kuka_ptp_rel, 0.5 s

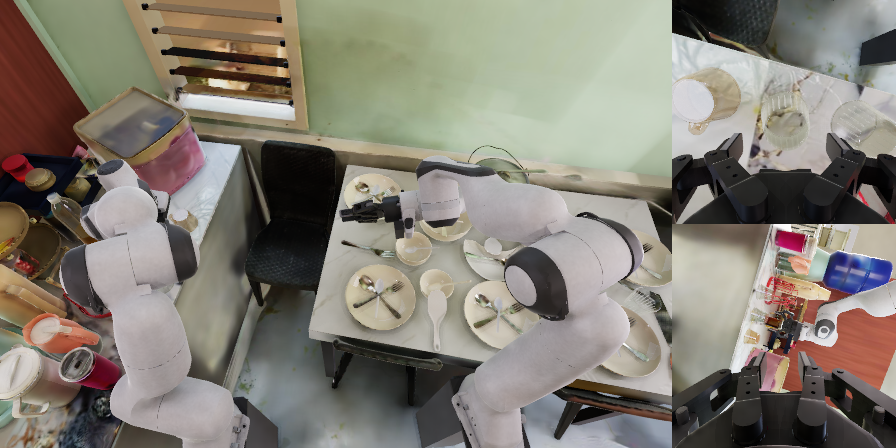R joints 17 3 0 -135 98 111 71, 470 -31 266, 6 98 -18, -27 19 94, 34. L joints -16 21 38 -116 -18 132 76, 563 585 110, 0 0 -100, -100 0 0, 84. Camera -172 43 1152, 57 -4 -82, -9 -100 -1

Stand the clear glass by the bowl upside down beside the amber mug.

L: PTP_REL {A1 -0.92, A2 -4.57, A3 1.28, A4 2.27, A5 4.31, A6 -5.63, A7 -2.77}
L: GRIP(85.0)
